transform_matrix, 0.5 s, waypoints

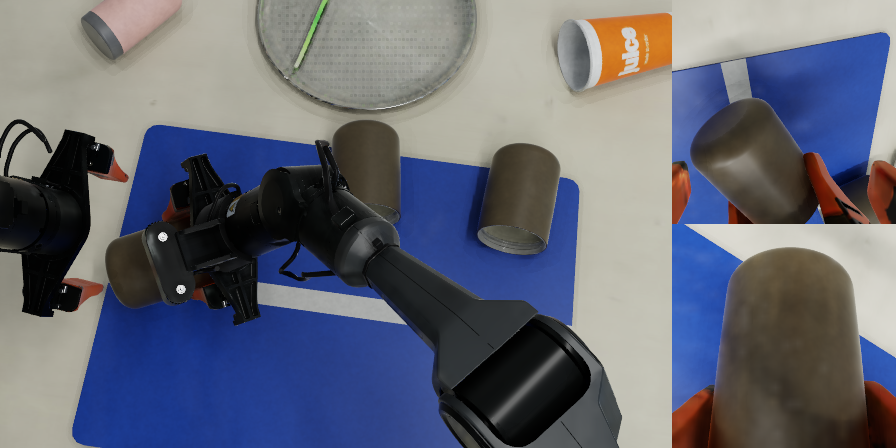R 305 143 79, 3 56 -83, 85 42 31, 75. L 297 220 144, 30 -24 -92, 94 -12 33, 99. Camera -12 -42 993, 37 4 -93, 11 -99 0
right matrix: -0.519 0.854 0.030 0.305 0.719 0.418 0.555 0.143 0.462 0.309 -0.831 0.079; gripper: 0.075
left matrix: 0.190 0.936 0.298 0.297 0.963 -0.119 -0.242 0.220 -0.191 0.333 -0.924 0.144; gripper: 0.099

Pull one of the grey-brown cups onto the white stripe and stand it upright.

right matrix: -0.757 0.627 0.183 0.297 0.644 0.668 0.373 0.152 0.111 0.400 -0.910 0.094; gripper: 0.060
left matrix: 0.574 0.778 0.254 0.318 0.819 -0.537 -0.205 0.245 -0.023 0.326 -0.945 0.162
